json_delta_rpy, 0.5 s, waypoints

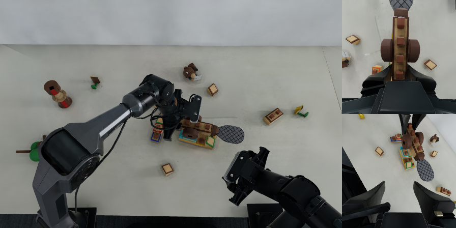R 149 -173 158, 42 35 -84, 81 -55 18, 69. L 302 -19 121, -1 -26 -97, -98 21 -4, 31. Camera 2 2 849, 42 1 -91, 1 -100 0

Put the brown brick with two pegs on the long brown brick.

{"right": {"position": {"x": 4.0, "y": 0.6, "z": 3.0}, "rotation": {"roll": 0.3, "pitch": -1.5, "yaw": 0.4}, "grip": 0.70}, "left": {"position": {"x": -9.8, "y": -21.8, "z": -35.7}, "rotation": {"roll": -0.7, "pitch": 2.0, "yaw": -4.8}, "grip": 0.00}}
